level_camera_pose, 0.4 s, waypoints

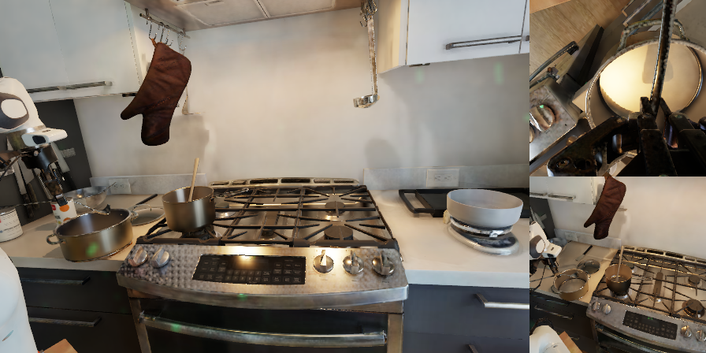R -621 236 789, 13 99 10, -61 0 79, 10. Camera 429, -2 26 97, 100 8 0
R345559447513599510439500579010

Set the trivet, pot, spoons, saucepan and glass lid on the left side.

R345570448513599509439500580000
